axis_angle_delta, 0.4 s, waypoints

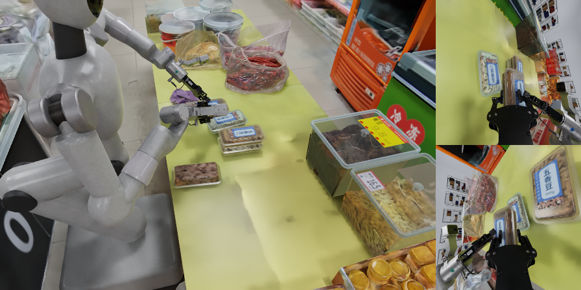R 413 99 145, 58 62 -53, 0 -65 -76, 41. L 419 184 146, 60 -59 -54, 2 -66 75, 39. Camera 242 -848 887, 16 70 -70, 98 -22 0

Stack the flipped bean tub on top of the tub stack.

right position: 7.9 -7.9 0.5; rotation: 0.04 -0.23 0.97 1.8; gripper: 3.1
left position: 8.1 -8.9 0.5; rotation: -0.74 -0.23 0.63 1.4; gripper: 3.3
